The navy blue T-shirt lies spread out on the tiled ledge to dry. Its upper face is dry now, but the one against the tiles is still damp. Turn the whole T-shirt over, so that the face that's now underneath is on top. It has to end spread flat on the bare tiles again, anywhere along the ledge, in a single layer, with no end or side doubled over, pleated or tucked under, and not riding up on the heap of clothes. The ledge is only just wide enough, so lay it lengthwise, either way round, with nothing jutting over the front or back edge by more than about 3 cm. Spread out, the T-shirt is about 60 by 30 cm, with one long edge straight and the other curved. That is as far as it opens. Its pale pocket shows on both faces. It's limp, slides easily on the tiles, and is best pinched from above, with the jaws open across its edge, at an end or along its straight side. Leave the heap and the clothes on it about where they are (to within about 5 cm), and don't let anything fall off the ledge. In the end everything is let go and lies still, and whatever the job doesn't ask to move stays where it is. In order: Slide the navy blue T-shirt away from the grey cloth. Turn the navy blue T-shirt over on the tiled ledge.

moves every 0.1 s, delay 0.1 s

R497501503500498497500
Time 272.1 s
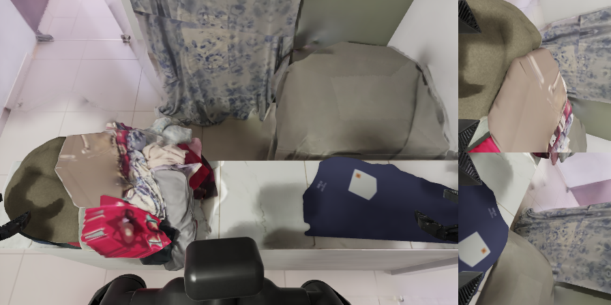C564 R626698313458557571586501550103e613699207 L354701314538560571589498454103e369710218

R494503505500495495495
R486507512500488488491
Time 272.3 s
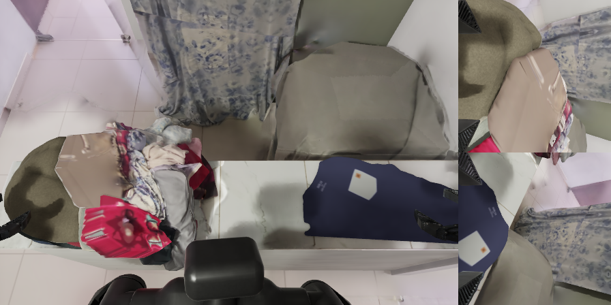C564 R626698314458558570586499552103e613699207 L354701314538560571589498454103e369710218

R481511517500484483491
R473515520499478480489
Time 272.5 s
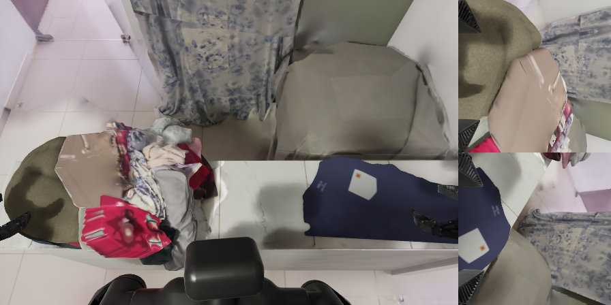C564 R623699316458561567580490559099e614698209 L354701314538560571589498454103e369710218

R470518520499475478492
R467521520499473478490
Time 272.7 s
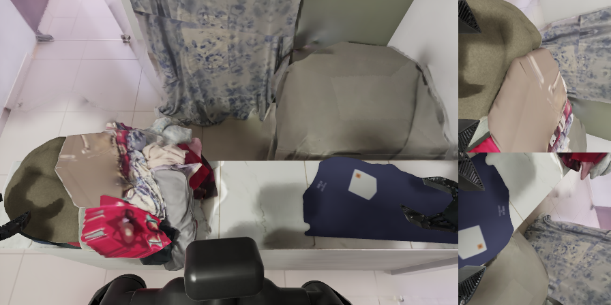C564 R618702320458567561567478571092e615696211 L354701314538560571589498454103e369710218

R466522518498473479493
R466524516497472480491
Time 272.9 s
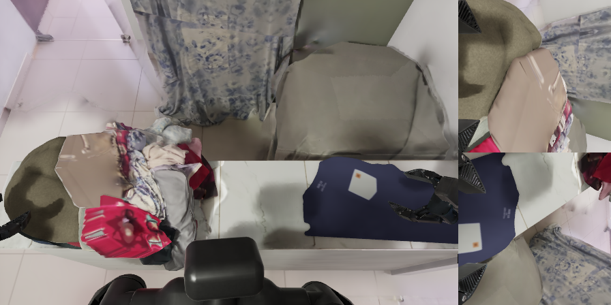C564 R611706324459574553548469582087e617694215 L354701314538560571589498454103e369710218

R466525514498471480493
R466527511497470482491
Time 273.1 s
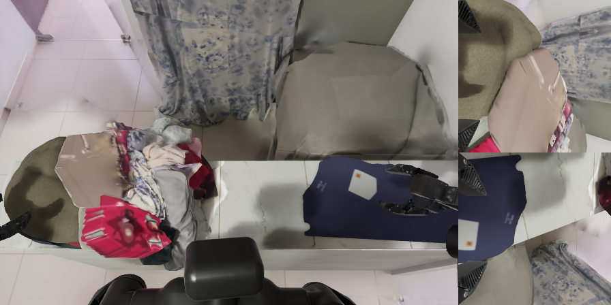C564 R605710327460581544526464589083e620692220 L354701314538560571589498454103e369710218

R466528509497470482493
R468529507497470483490
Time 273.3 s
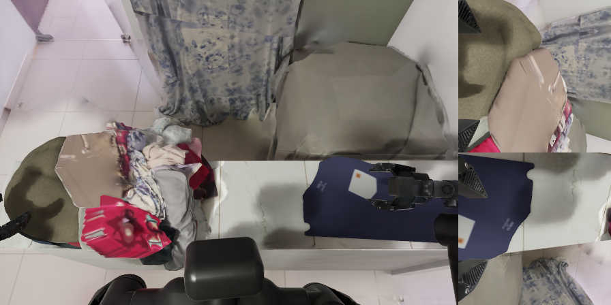C564 R598715329463586535502463593078e621690226 L354701314538560571589498454103e369710218

R468529504497470484493
R470530503496470484490
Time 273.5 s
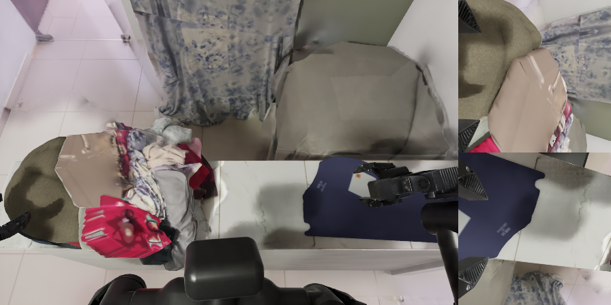C564 R592721330468591527477465591073e623688232 L354701314538560571589498454103e369710218

R470531503496469484493
R472530502496468485490
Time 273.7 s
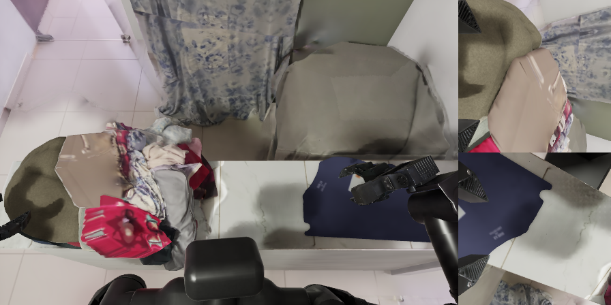C564 R586727331474595519454471584068e624686240 L354701314538560571589498454103e369710218

R475528501496468486493
R478525499496469486491
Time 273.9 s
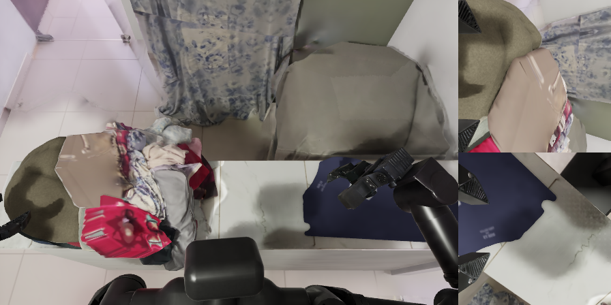C564 R581732331481597512434478572063e624684248 L354701314538560571589498454103e369710218

R479523498496468486493
R477529498496468488495
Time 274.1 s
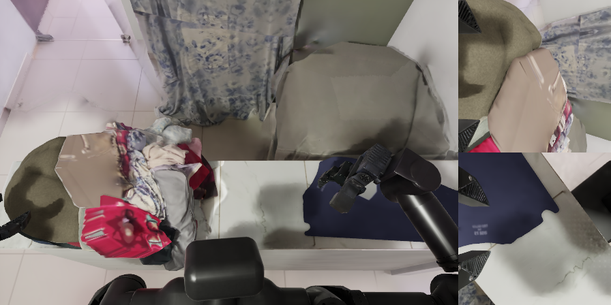C564 R578736331487599507421485560059e623683254 L354701314538560571589498454103e369710218

R475535499496468489500
R477545500496475493500
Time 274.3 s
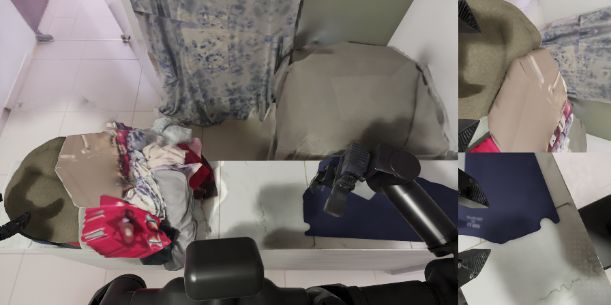C564 R572742331497600503406496535055e621682265 L354701314538560571589498454103e369710218

R479551502498482498500
R487547500498489500500
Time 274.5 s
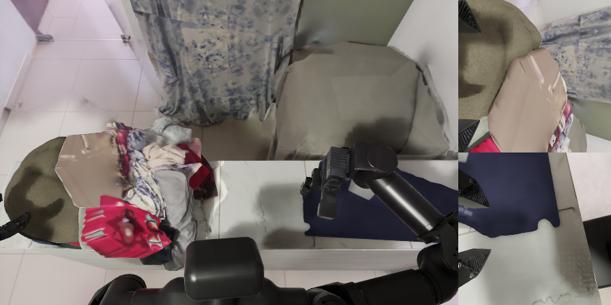C564 R567751332500600502402500519055e619682272 L354701314538560571589498454103e369710218

R490538499498493500500
R494525500499496500500
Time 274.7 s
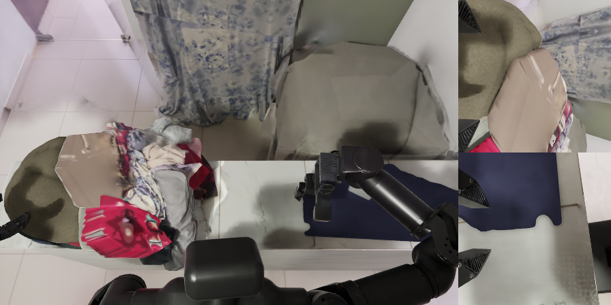C564 R565760332500600501401500512055e617684275 L354701314538560571589498454103e369710218

R496517499499497500500
R499508499
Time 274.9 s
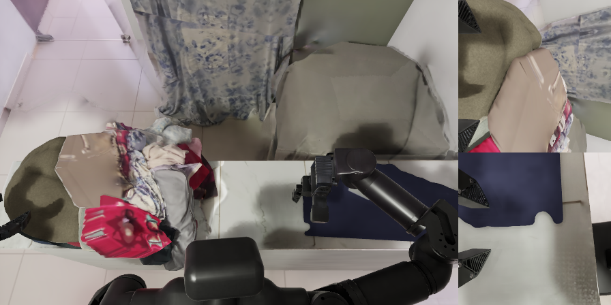C564 R564764332500600501400500510055e617685277 L354701314538560571589498454103e369710218

R499504499
hold
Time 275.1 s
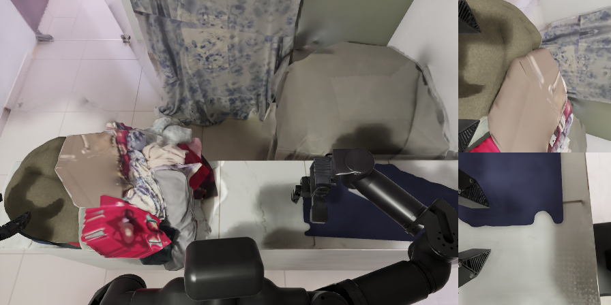C564 R564765332500600500400500509055e616685277 L354701314538560571589498454103e369710218

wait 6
R501501500
R501503500
R501504499
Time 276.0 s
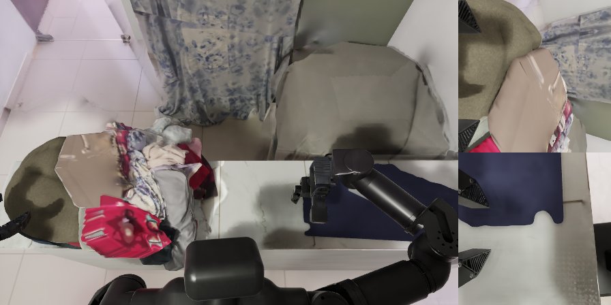C564 R564766332500600500400500509055e616686277 L354701314538560571589498454103e369710218

R502504499
R502504499
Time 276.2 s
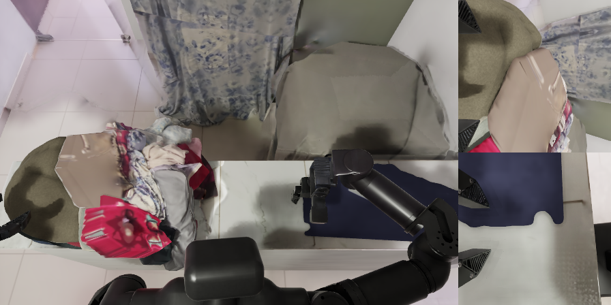C564 R564767332500600500400500509055e616686277 L354701314538560571589498454103e369710218

R502503500
R502503500
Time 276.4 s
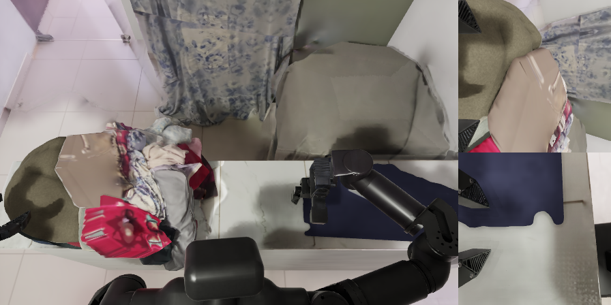C564 R564768332500600500400500509055e616686277 L354701314538560571589498454103e369710218

R502503500
R502504499
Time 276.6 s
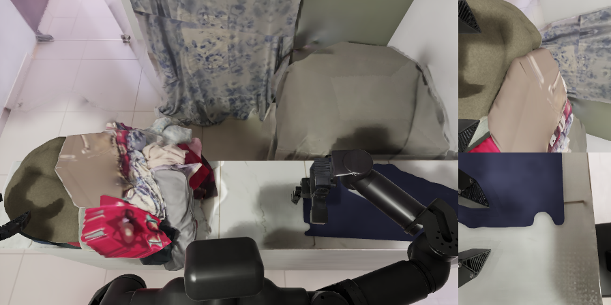C564 R564768332500600500400500509055e616686277 L354701314538560571589498454103e369710218

R502504499
R502504499
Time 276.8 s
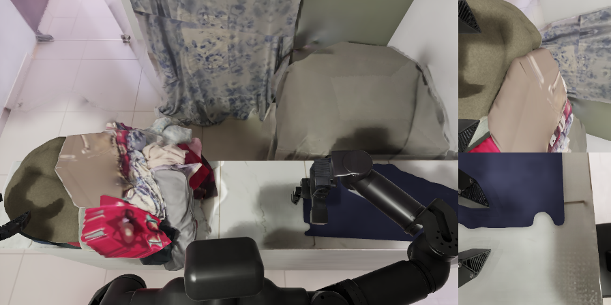C564 R564769332500600500400500509055e616686277 L354701314538560571589498454103e369710218

R502503500
R502503500
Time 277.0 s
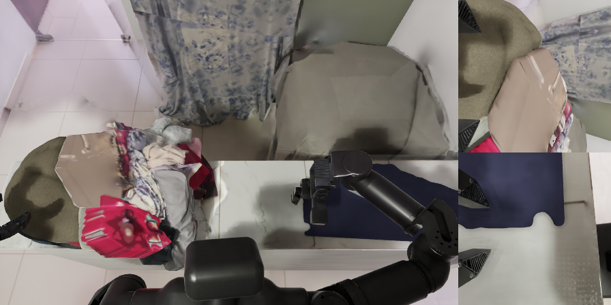C564 R565770332500600500400500509055e616686277 L354701314538560571589498454103e369710218

R501503500
R501504499
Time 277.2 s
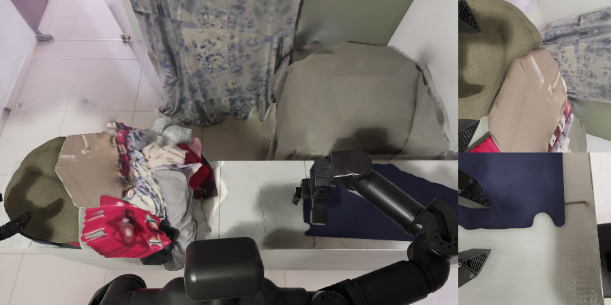C564 R565770332500600500400500509055e616686277 L354701314538560571589498454103e369710218

R501504499
R500504500
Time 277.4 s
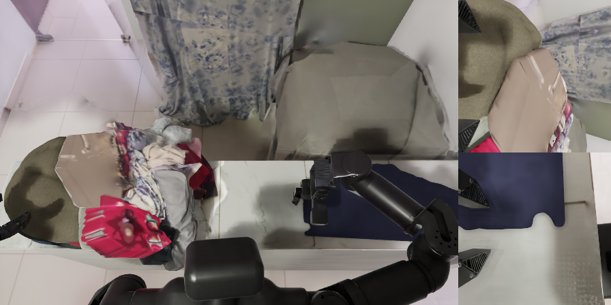C564 R565771332500600500400500509055e616687277 L354701314538560571589498454103e369710218

R500504500
R500504500
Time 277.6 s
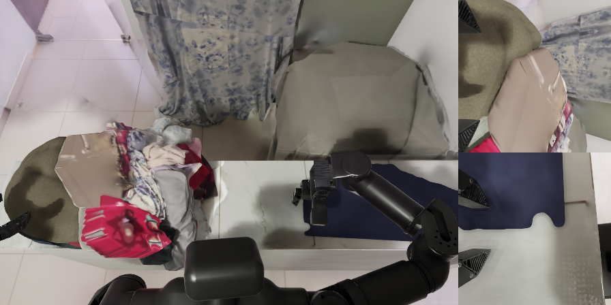C564 R565772332500600500400500509055e616687277 L354701314538560571589498454103e369710218

R500504500
R500504500
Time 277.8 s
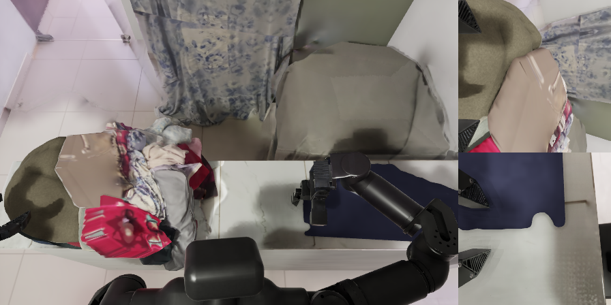C564 R565772332500600500400500509055e616687277 L354701314538560571589498454103e369710218

R500504500
R500504500
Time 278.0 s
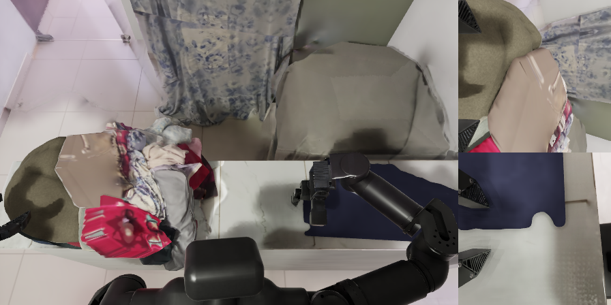C564 R565773332500600500400500509055e616687278 L354701314538560571589498454103e369710218

R500504500
R500504500
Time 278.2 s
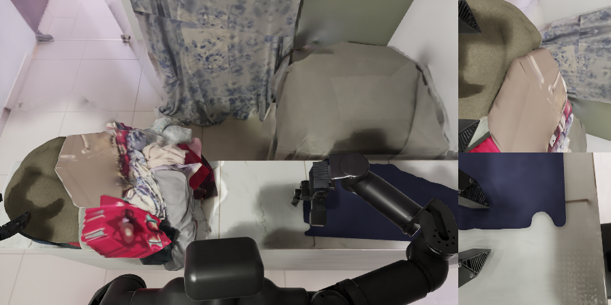C564 R565774332500600500400500509055e616687278 L354701314538560571589498454103e369710218

R500505500
R500500500
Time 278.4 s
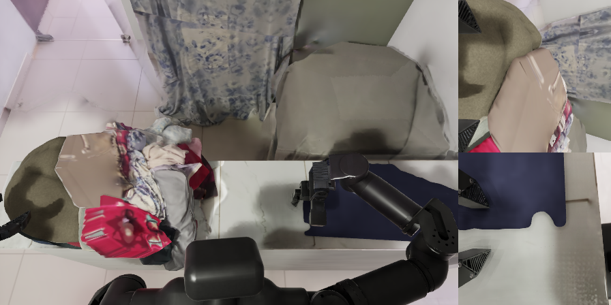C564 R565774332500600500400500509055e616688278 L354701314538560571589498454103e369710218

R500500500
hold
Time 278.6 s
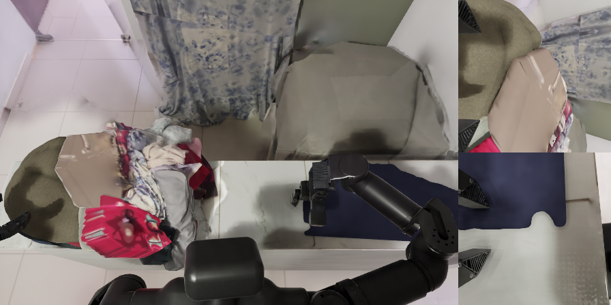C564 R565775332500600500400500509055e616688278 L354701314538560571589498454103e369710218

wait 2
R500500500500500500460
R500499500500500500460
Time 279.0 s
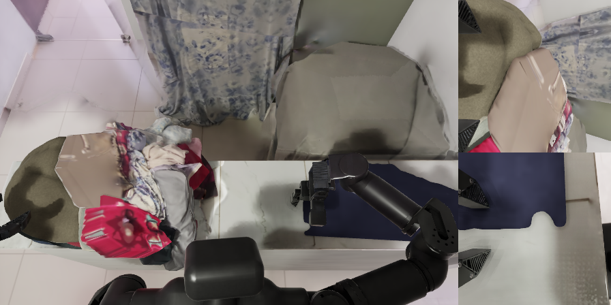C564 R565774332500600500400500509052e616688278 L354701314538560571589498454103e369710218

R499499499500500500460
R498500498500500501470
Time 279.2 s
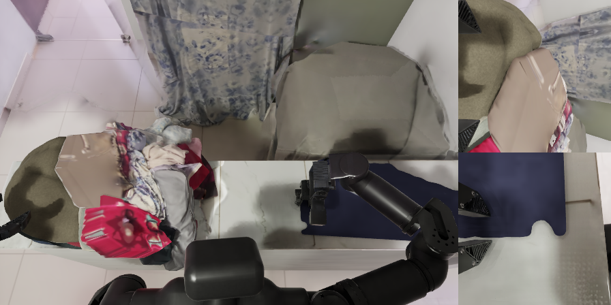C564 R565774333501600501400500509031e616687278 L354701314538560571589498454103e369710218

R500501497499500500481
R504502497499500499490
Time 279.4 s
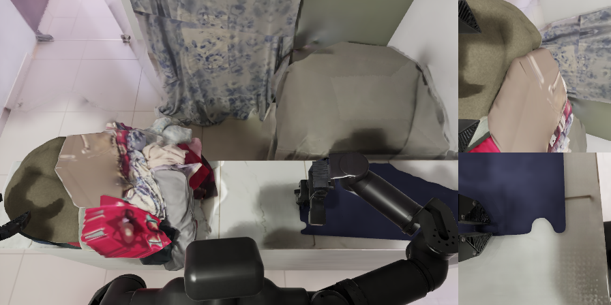C564 R564773333499600501400499509010e616687278 L354701314538560571589498454103e369710218

R503502497499500499492
R502502498500500499492
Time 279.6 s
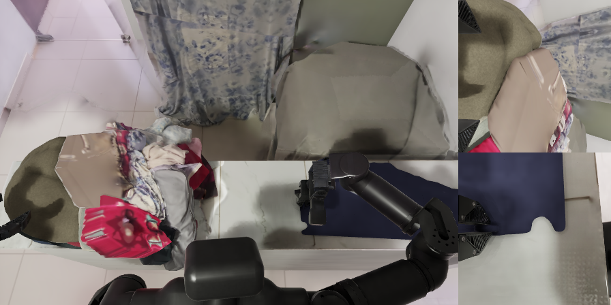C564 R564773332499600501400499509009e616687278 L354701314538560571589498454103e369710218

R503502498500500499492
R502501498
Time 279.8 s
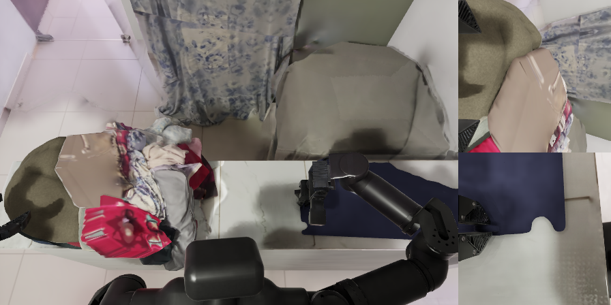C564 R564773332500600501400499509009e616687278 L354701314538560571589498454103e369710218

R502501498
R502501498
R502501498
R502501498
R502501498
R502501498
R498499498
R494496498
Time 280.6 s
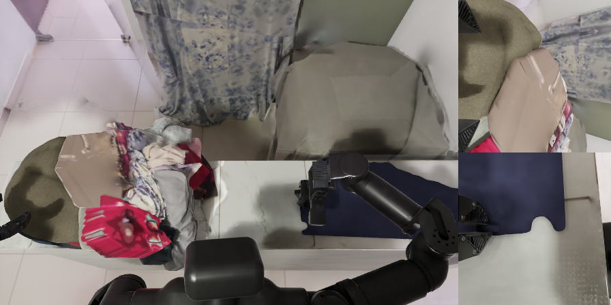C564 R564773332500600501400500509009e616687278 L354701314538560571589498454103e369710218

R480496498
R467496499500498501492
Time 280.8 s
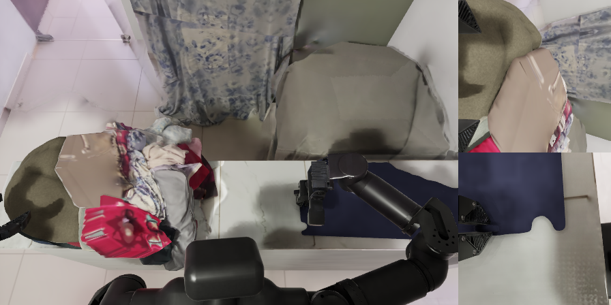C564 R563773332501600501400501510009e616687279 L354701314538560571589498454103e369710218

R456497498
R452497498
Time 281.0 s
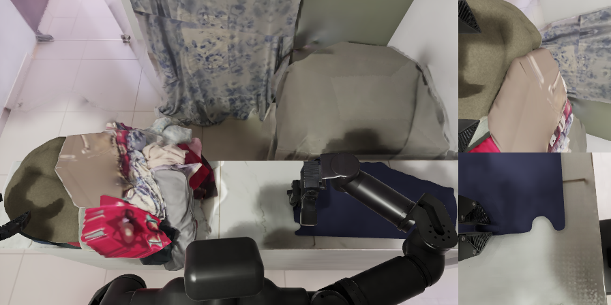C564 R556772332500600501400500509009e614687282 L354701314538560571589498454103e369710218

R449498497500497500492
R449499498500497500492
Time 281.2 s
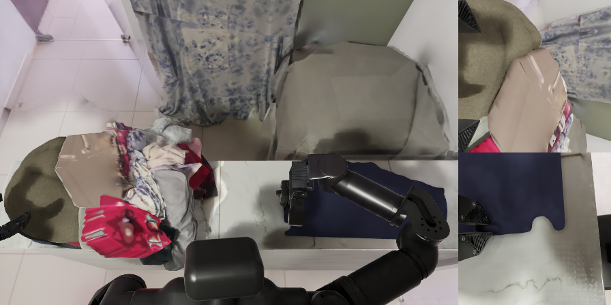C564 R546772331500600501400500509009e611688287 L354701314538560571589498454103e369710218

R449499498
R449499497
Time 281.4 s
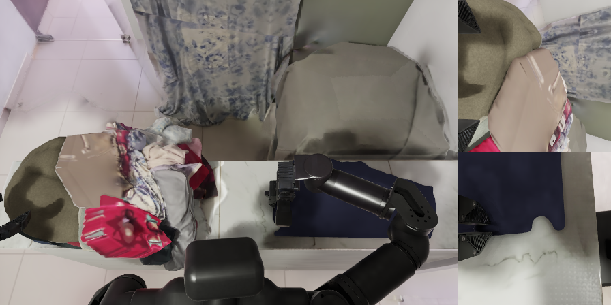C564 R536772331500600501400500508009e606688292 L354701314538560571589498454103e369710218

R450499497500498500492
R450500497
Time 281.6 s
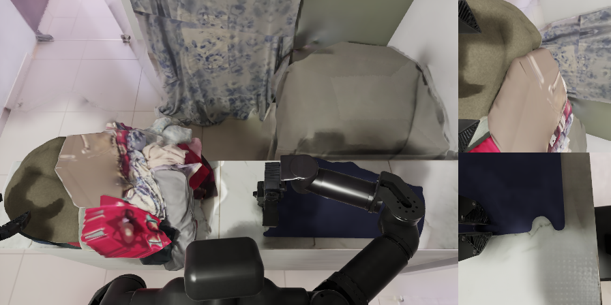C564 R526772331500600501400500507009e601689298 L354701314538560571589498454103e369710218

R453500498500498501492
R456500498
